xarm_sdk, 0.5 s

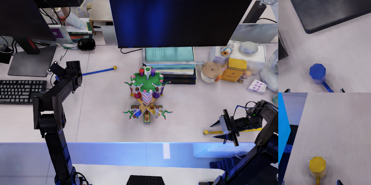R 247 -314 41, -13 81 -57, 99 15 -1, 45. L 513 468 44, 36 73 -57, 89 -45 -1, 45. Camera 13 3 945, 43 4 -90, 4 -100 -3
right.set_servo_cartesian([246.8, -314.3, 41.3, -179.4, -55.4, 98.2])
right.set_gripper_position(437)
left.set_servo_cartesian([512.6, 467.7, 43.9, -179.4, -55.0, 62.8])
left.set_gripper_position(435)

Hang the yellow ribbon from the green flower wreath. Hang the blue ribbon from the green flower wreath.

right.set_servo_cartesian([247.3, -284.4, 20.0, -180.5, -55.1, 100.5])
right.set_gripper_position(449)
left.set_servo_cartesian([526.2, 497.2, 20.1, -179.9, -54.6, 60.4])
left.set_gripper_position(445)
